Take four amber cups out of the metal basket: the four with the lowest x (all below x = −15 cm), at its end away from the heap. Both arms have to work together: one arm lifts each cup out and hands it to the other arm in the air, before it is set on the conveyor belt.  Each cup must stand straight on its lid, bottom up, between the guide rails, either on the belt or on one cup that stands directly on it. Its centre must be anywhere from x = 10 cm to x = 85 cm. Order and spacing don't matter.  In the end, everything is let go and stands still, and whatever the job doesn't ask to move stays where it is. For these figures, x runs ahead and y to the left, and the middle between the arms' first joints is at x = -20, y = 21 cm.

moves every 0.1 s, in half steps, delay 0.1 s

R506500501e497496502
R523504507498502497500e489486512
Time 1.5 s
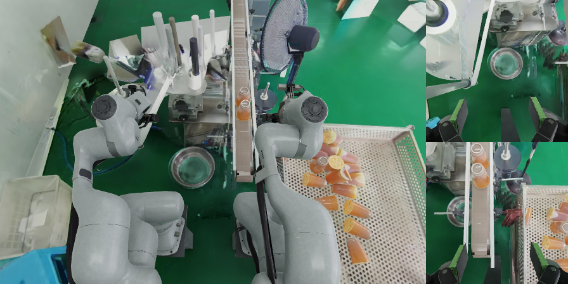C563 R563699377501587549600500499088e545658228 L424703380500589546600501498087e439657231

R551508513495504492500e475470528
R585514520491506486500e458450550
R624520528487508480500e446430576
R659524532484510475500e443412604
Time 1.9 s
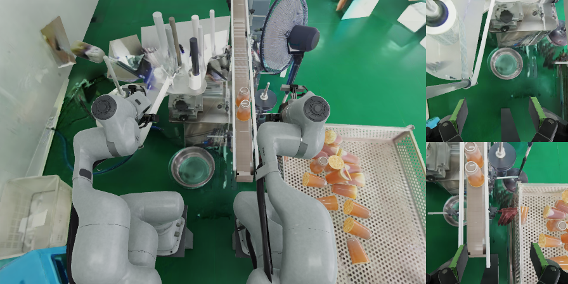C563 R569701377504588547600497496088e542656231 L424703380500589546600501498087e439657231

R691532529477510472500e448398635
R716544520472510470500e460392662
R740558505466510472500e479392685
R757576485461508475500e507400703
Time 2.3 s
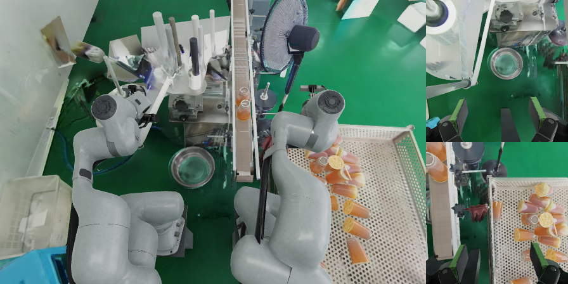C563 R596707378518591538598484491088e534645245 L424703380500589546600501498087e439657231

R771594457457506480500e540412714
R696570469468504487500e544440661
R699582448466502491500e572454656
R708598417465498494500e598470649
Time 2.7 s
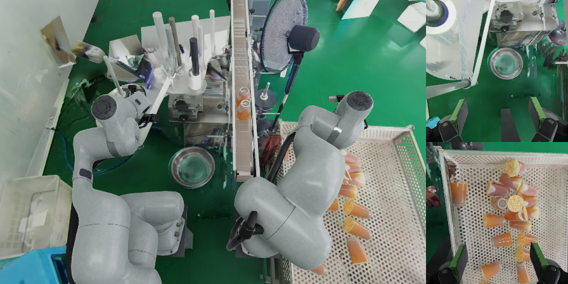C563 R631721370527594520596475490088e536633271 L424703380500589546600501498087e439657231

R732626369460498497500e628484647
R678600396470498498500e607492610
R675622373472498504500e635506599
R665640349472494508500e657524581
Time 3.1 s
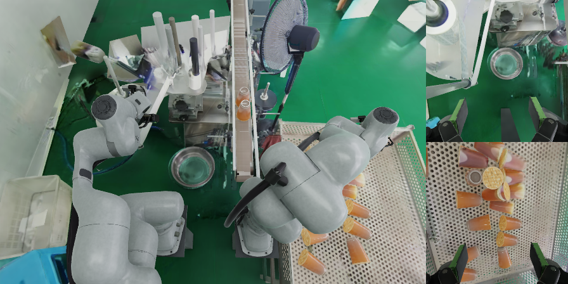C563 R662740349527596502596473494088e553631290 L424703380500589546600501498087e439657231

R667668303471492514500e680542561
R628628346478494509500e643538543
R613646327480494513500e655552521
R592660315483492515500e659566494
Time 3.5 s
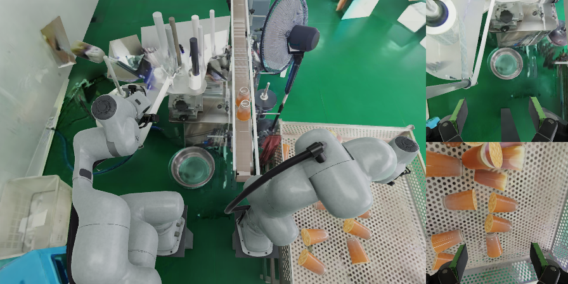C563 R679760324521597491598479498088e571635297 L424703380500589546600501498087e439657231

R574680291486490518500e664582468
R554634348492492514500e623566470
R537638352495492515500e616574455
R520636360497492514500e602578445
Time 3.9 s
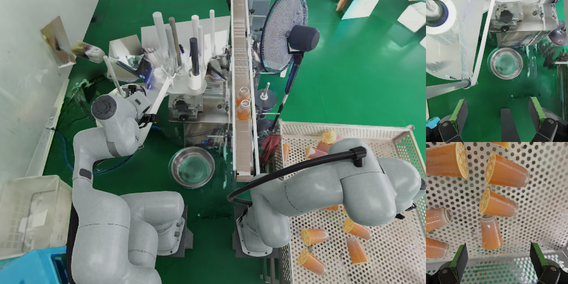C563 R686787291511598485599490501088e593645292 L424703380500589546600501498087e439657231

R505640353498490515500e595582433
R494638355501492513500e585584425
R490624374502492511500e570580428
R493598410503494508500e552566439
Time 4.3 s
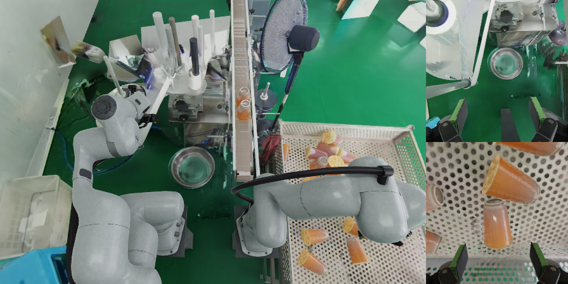C563 R683808267502599485600499503088e606655284 L424703380500589546600501498087e439657231

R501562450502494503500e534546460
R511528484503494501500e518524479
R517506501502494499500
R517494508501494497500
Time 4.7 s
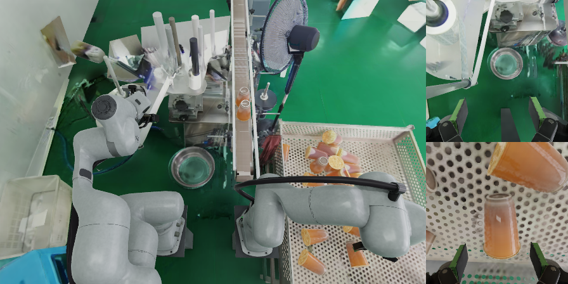C563 R681816260499599486600501504088e611662278 L424703380500589546600501498087e439657231

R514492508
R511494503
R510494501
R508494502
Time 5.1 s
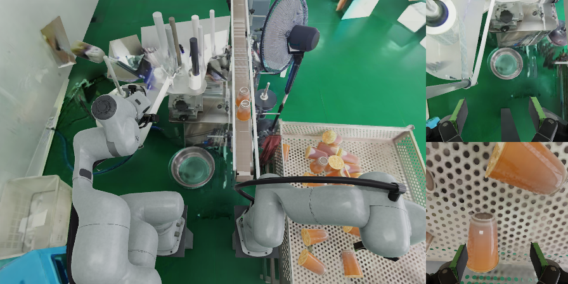C563 R682816261500599486600501505088e611662278 L424703380500589546600501498087e439657231

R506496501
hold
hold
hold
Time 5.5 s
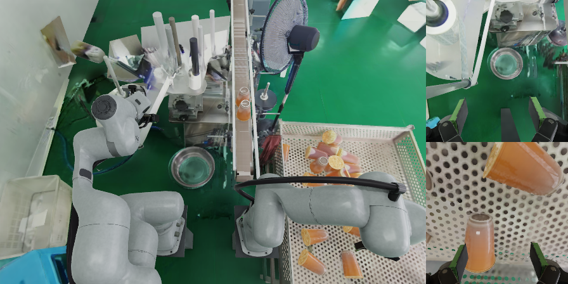C563 R683816261501599486600500506088e611662278 L424703380500589546600501498087e439657231

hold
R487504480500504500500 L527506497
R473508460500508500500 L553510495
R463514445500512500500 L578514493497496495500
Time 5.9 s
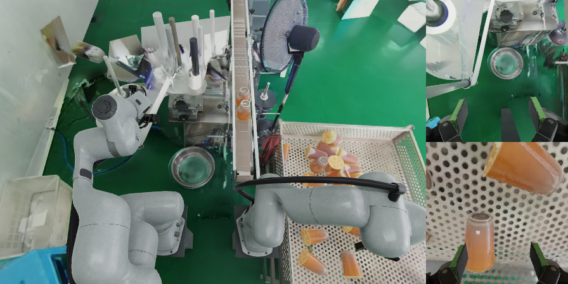C563 R683816259501599486600500505088e611662277 L426704380499589545600502498087e439657231

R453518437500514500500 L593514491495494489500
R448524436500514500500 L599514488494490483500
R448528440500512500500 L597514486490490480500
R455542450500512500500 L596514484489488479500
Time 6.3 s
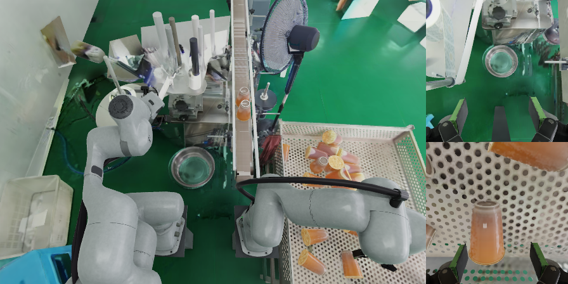C563 R678817250500599486600500499088e610663273 L437706379501590543600498501087e439656231

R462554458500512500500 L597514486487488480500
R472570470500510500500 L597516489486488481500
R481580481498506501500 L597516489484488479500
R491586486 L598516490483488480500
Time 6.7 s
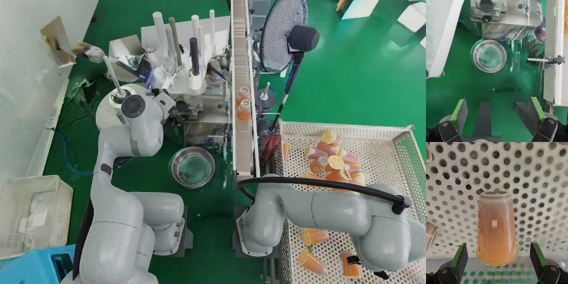C563 R673823244499599486600500494088e612666270 L450709377507592539599489506087e437656232

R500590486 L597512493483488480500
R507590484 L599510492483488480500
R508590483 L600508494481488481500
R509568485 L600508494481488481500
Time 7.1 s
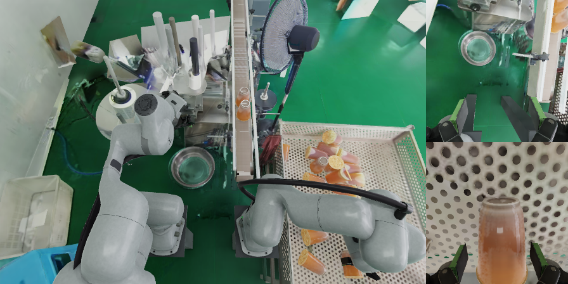C563 R671835243499599487600500494088e616674269 L463712376513593534598482512087e436653235

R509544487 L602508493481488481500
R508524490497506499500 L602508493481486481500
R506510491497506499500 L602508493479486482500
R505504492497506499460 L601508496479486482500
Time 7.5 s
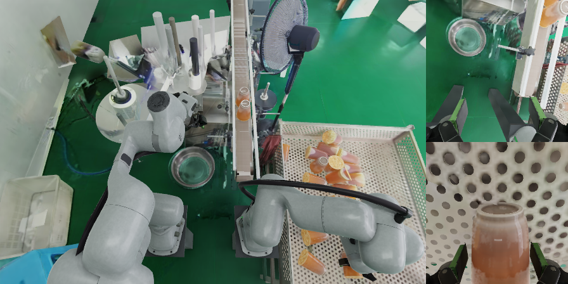C563 R672841242499599487600500494088e619680268 L478715374520594527594474521087e435648240

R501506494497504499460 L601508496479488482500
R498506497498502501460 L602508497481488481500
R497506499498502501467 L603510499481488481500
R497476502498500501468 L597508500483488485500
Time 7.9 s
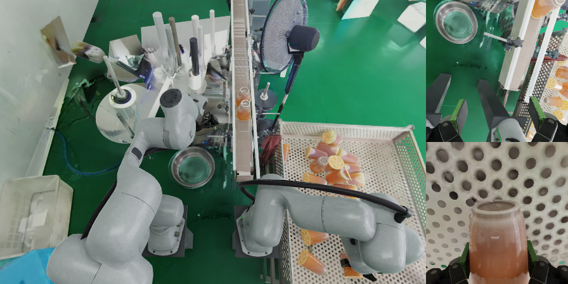C563 R672841241499599486600500493072e619680268 L491717372526595520591470528087e436644246

R499446506498500501468 L590508500484488486500
R497426507 L579504502485490488500
R493400516502496503490 L578502500487490487500
R483378525505492508490 L579502502486490485500
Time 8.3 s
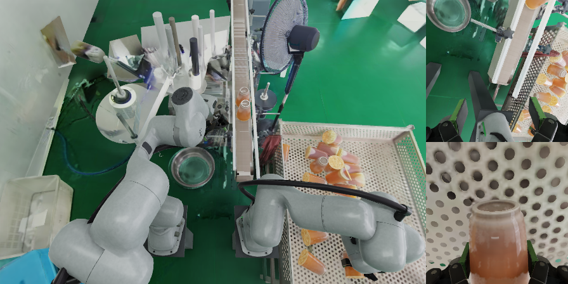C563 R674838241500599485600499493072e618678269 L501719371529595514588468534087e437640252

R475374532506490510490 L574502501487490487500
R462378552511482514490 L583506500484488486500
R452388566512476516490 L590506500484488486500
R452414556511480514490 L575504500486490490500
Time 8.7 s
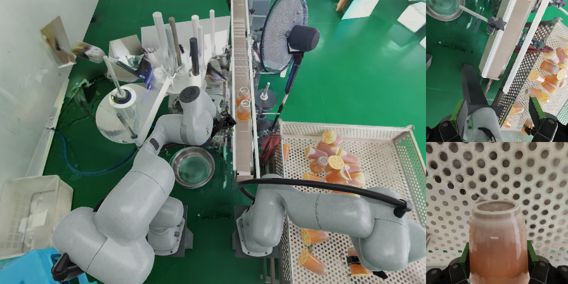C563 R674826247495599487600504497072e614669270 L511721370533594510585466540087e438638257

R452432559513478513490 L581506501485490488500
R452444559514476515490 L587506500484488486500
R450450567518472517490 L596508499482486486500
R452450570520472516490 L602510497479486485500
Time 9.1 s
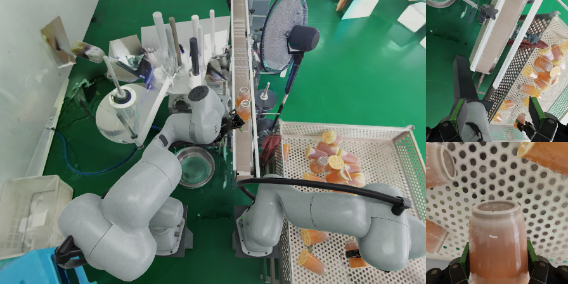C563 R669822255490599491599511507072e610663270 L520723369537593505582465546087e440635264

R453446572520472516490 L608510498479486485500
R453444572520472516490 L608510498479488485500
R452440570521472515490 L609510500477488486500
R452436570521472515490 L608510498477486486500
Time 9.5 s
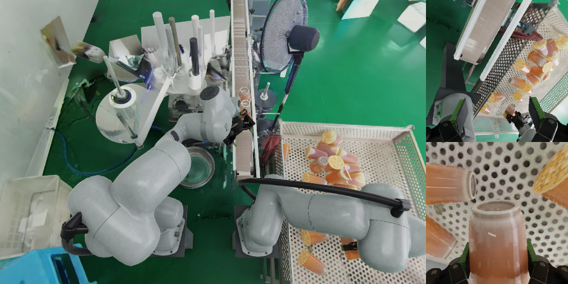C563 R666820264484599496597517519072e608662269 L532725368541591500578465552087e442633272

R451432569523472514490 L608510498477486486500
R452428566523472514490 L608510498477486486500
R449420570523472514490 L605510498478486488500
R450414574522472512490 L605508498478488488500
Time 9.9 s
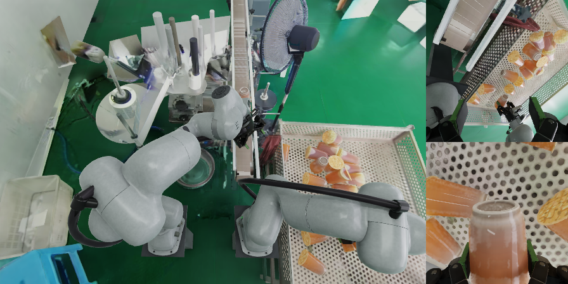C563 R662816274477597503592521532072e606659269 L545727366546589493573467560087e446631282

R455422559518478510490 L583504500482490490500
R453418560517478508490 L578502500482490490500
R449416562517478508490 L575502503482490490500
R449416562517480508490 L574502501485490491500
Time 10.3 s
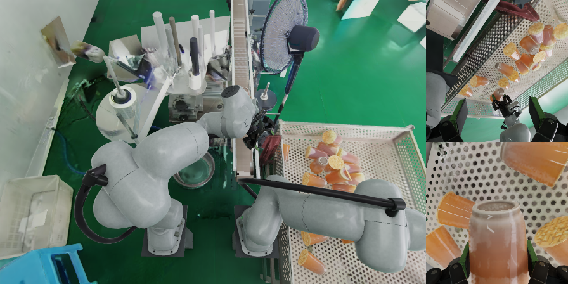C563 R658809285471595509587523543072e602655270 L556729366549586487570470565087e449631292

R448412568517480508490 L577502499485490491500
R446410572517478508490 L581504497482488490500
R447412566516478507490 L579504498482490490500
R445412567518478505490 L579504498482490490500
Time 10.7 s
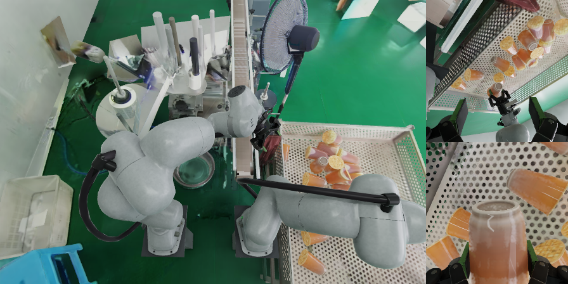C563 R653802296466593513582523552072e599651273 L565731365552584483567473569087e452632299

R445412567518478505490 L582504498482490490500
R447416562518480505490 L580504499483490492500
R446416565518480505490 L582504498481490493500
R444416566518480505490 L582504498481490493500
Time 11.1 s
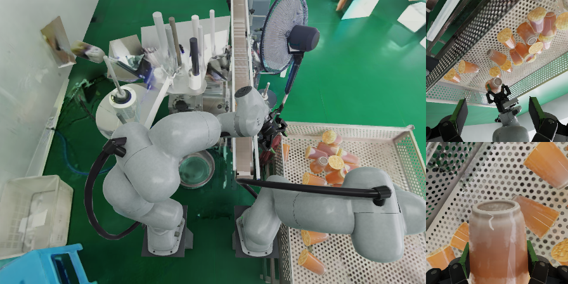C563 R650795306462591516578522558072e595647276 L573732364555581479564475573087e455633306

R447418562518480505490 L578504500481490493500
R447418562518480505490 L578504500482490495500
R448418564519478504490 L581506501482490495500
R449422558518480503490 L577504502484490493500
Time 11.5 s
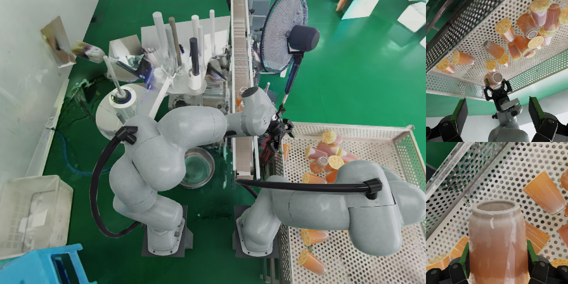C563 R645787317458588520573520565072e591644279 L582734363557578474561480577087e458636314

R448420561518480503490 L578506500484492493500
R447420562519480504490 L578508500482492495500
R447422559518480503490 L575506500483492496500
R448422561518480503490 L577506502483490496500
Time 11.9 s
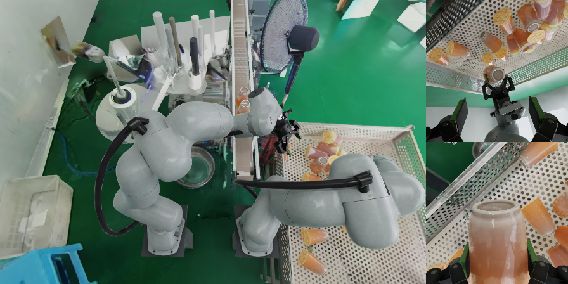C563 R640778329453585525567515573072e587641283 L592735362560574470558485580087e462640321

R449422562520480502490 L579508502483490496500
R452426559520480502490 L575508503483492496500
R451426561520480502490 L576508504483492496500
R454426562520482502490 L576508504485492498500
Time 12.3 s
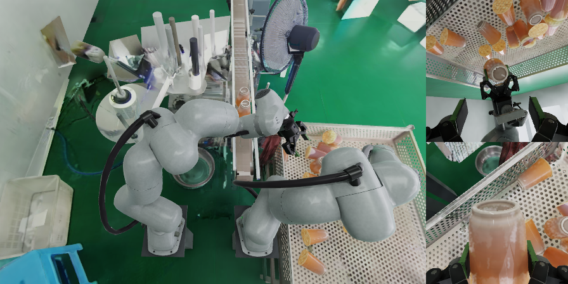C563 R635771339450582528561510579072e583638286 L600737360563570466556491583087e467645327

R457428560520482502490 L573508506486492497500
R467440542516486499490 L556506507490494499500
R471444537513488499490 L548506508493496500500
R475448535513490499490 L541506509493496500500
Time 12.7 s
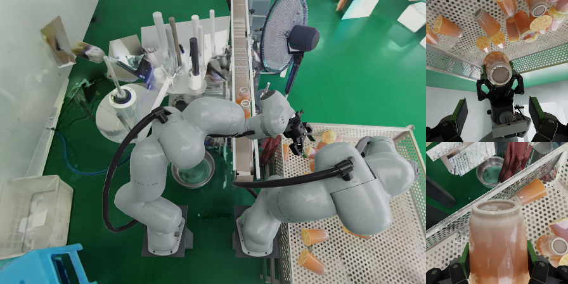C563 R631765346447579530557506582072e580637289 L608738360565566462554495584087e471649331

R475448535512490500490 L539504509494496501500
R476450534512490500490 L535504506494496501500
R480452529511490498490 L532504506494496501500
R481456526511490498490 L529502505
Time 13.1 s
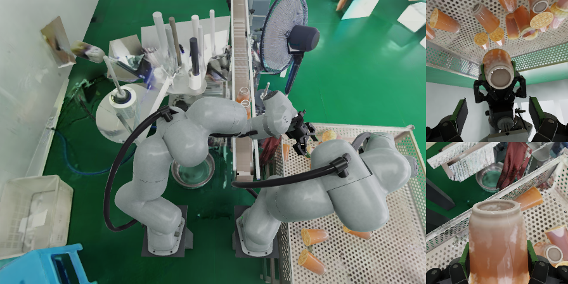C563 R629762350446578531555505583072e578636290 L612739360566565461553498585087e473652333

R483458522511492498490 L528502506
R483458522511492498490 L525502506
R483458522509492499490 L525502506497498502500
R484460520509492499490 L522502505
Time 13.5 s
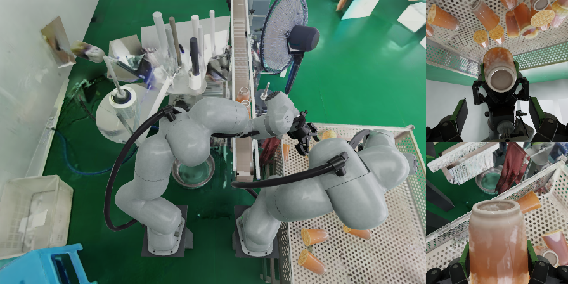C563 R628760353445577532554503584072e577636291 L614739360566564460552499585087e474653334

R485462517509492499490 L518502505
R487464513508494497490 L513502506
R488466510508494497490 L511500507
R489468509508494497490 L510500505
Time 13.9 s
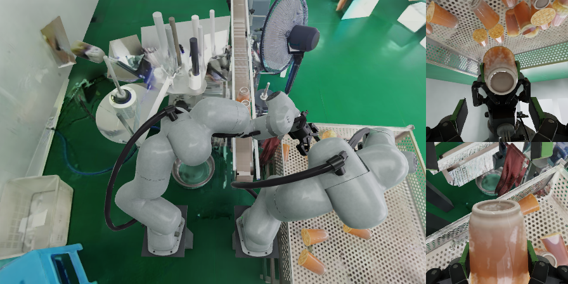C563 R627760354445577532554503584072e577636292 L615739360566563460552499585087e475654335

R488468507508494497490 L510500505
R488470507506494499490 L509500504
R490474504505494497490 L506500501
R496480500
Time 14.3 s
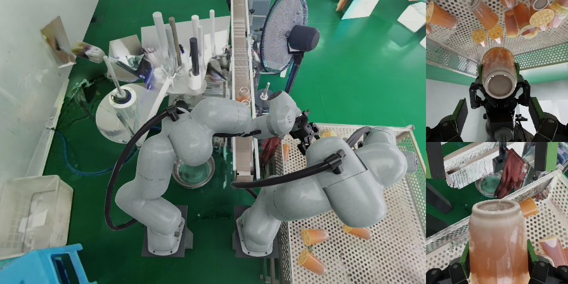C563 R626757355444576533552501586072e575635293 L616739360566564461551500586087e476655335

R499490498
R501498494
R500504496
R498508497
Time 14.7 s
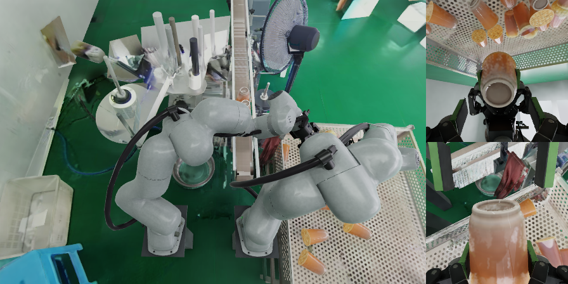C563 R626755355445577532551500586072e572634294 L617739360566564460552500586087e476655335

R496508498
R497508502
R499506503
R500504504
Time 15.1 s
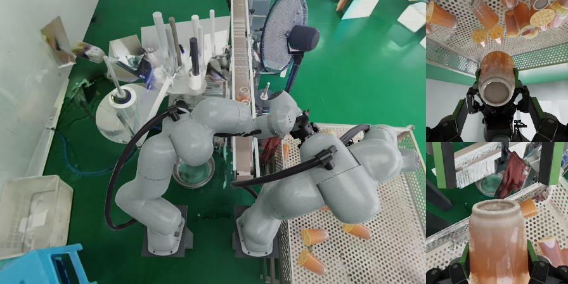C563 R626755354445577533551500586072e572634294 L617739360566564460552500586087e476655335

R503502505
R503502505
R503502505
R503502505 L507514493498498497500
R503502505 L518528484497498492500
R503502505 L532540475496496490500
R505502504 L544546472497496488500
R505502504 L553548471499496487500
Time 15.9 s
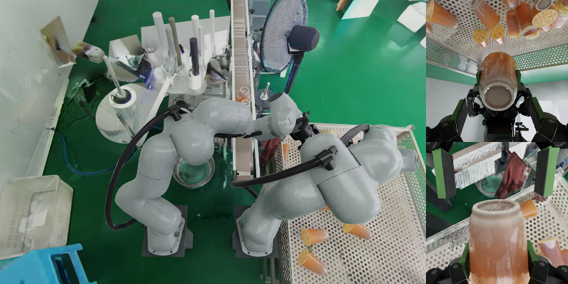C563 R626756354445577533551500586072e572634294 L618743358566563459551501586087e478657336

R504500502 L557544474500496488500
L549528484500496488500
L536514494501498490500
L525502503501498490500
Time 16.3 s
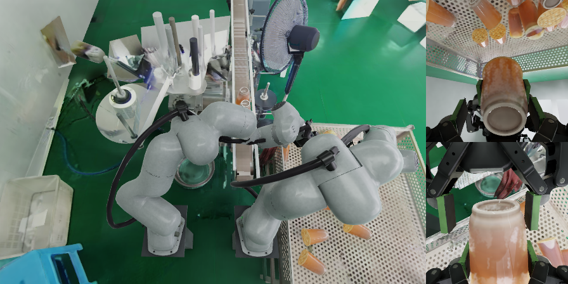C563 R626756355445576533551499586072e573634294 L623749354567562459551501586087e481661338

L519498507501498490500
L516498507502498492488
L514500503502498492488
L513504501502498492460
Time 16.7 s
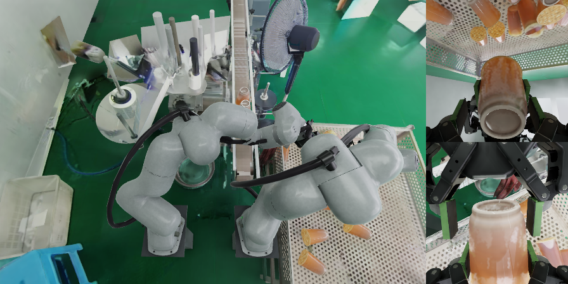C563 R626756355445577533551499586072e573634294 L625748354568561459551501586076e482662338

L511504498501498494467
L508504497501500497469
L505502492500500500479
R497500499498500501516 L504502491500500500479
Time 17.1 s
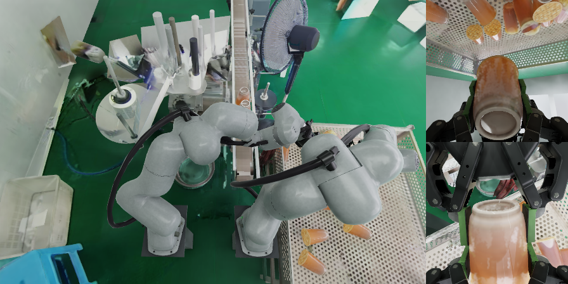C563 R626756355445577533551499586072e573634294 L626749355570560461550499587065e482663338

R497498499499500503516 L502502492500500500479
R497498499499500503516 L502502492
R496500500499500503512 L501500494
R496502498 L499490503
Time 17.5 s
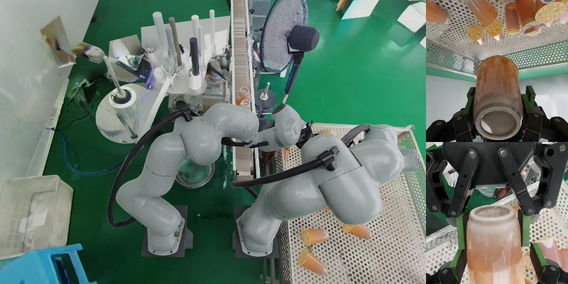C563 R627755355445577533551499586087e573634294 L626751353569560460550499586065e483664338

R494504499 L498482508
R494504499 L498482508
R494504499 L497484507
R496504498 L496486505
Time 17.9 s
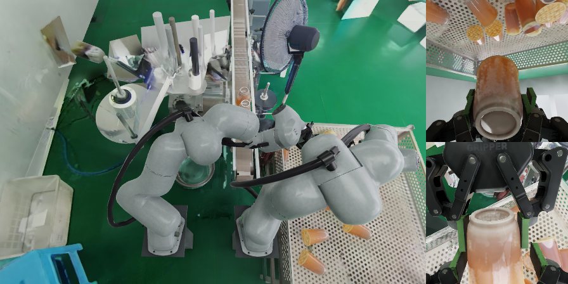C563 R626755355445576533551499586087e573635293 L627751354570560460550499587065e483664338

R501504497 L495488503
R501502497 L492492503
R524498482 L493494500
R547494470 L492498498
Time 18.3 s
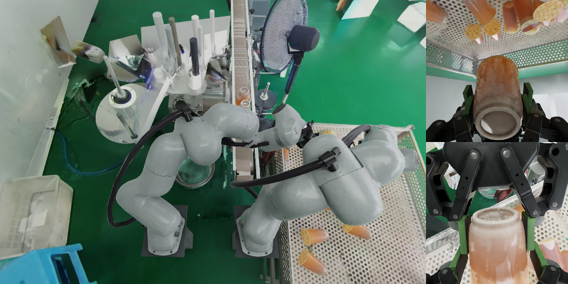C563 R626755355444576534551500586087e574635293 L627749355570559461550498587065e483663338

R567494456 L474500512
R577496449 L455502526500502504490
R579504448498500497500 L437500539504504510490
R577514447497498495500 L425498547509506514490
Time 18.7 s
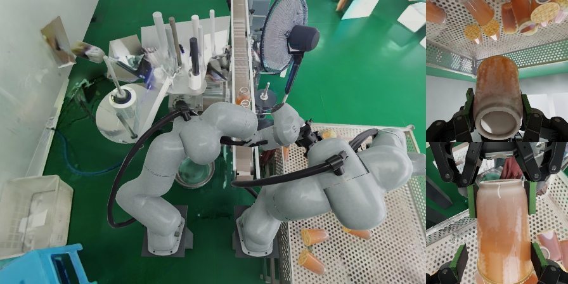C563 R635755348446577533552500586087e578636290 L624749358570560461549498587065e481662339

R571524448496498493500 L421500547514506519490
R569532447496498490500 L420502546518508522490
R564540448494498487500 L421504543518506524490
R564548448493498485500 L421506543517506527490
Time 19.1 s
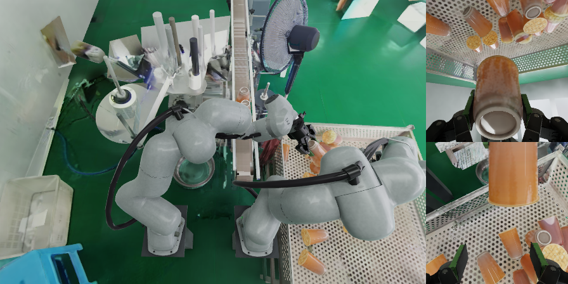C563 R644759340448580531551500586087e584639285 L614747366566566464552495586065e477658337

R562550449495496484500 L420506546515504528490
R562552449495496484500 L419506548515504528490
R563552451495496484500 L419506548515502528490
R565552450495496484500 L421506547515502528490
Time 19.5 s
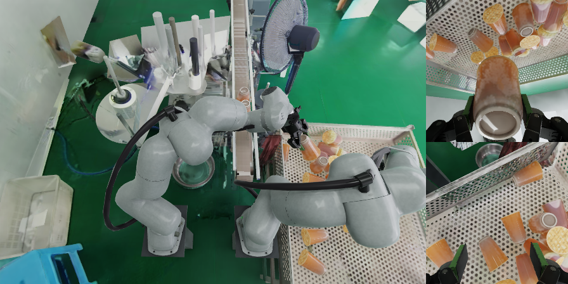C563 R652767332453584528551501586087e589642282 L604747374559574468554494584065e474654335

R565552450495494484500 L421506547515502528490
R565552450495494484500 L422506549515502528490
R563552451495494484500 L422506549515502528490
R565552452497494483500 L423506551515502528490
